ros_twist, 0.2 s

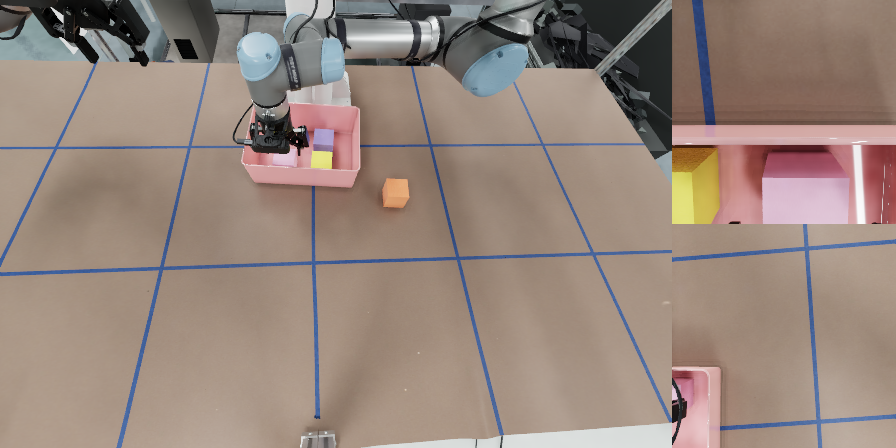R 309 -345 356, 0 0 -100, -8 -100 0, 88. L 290 -87 80, -10 1 -99, -8 -100 -1, 87. Camera 801 8 698, -41 7 -91, 5 100 5

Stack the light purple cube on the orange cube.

right_twist: {linear: {x: 0.000, y: 0.000, z: 0.000}, angular: {x: 0.00, y: 0.00, z: 0.00}}
right_gripper: {position: 0.088}
left_twist: {linear: {x: 0.006, y: 0.001, z: -0.026}, angular: {x: 0.00, y: 0.00, z: 0.00}}
left_gripper: {position: 0.088}
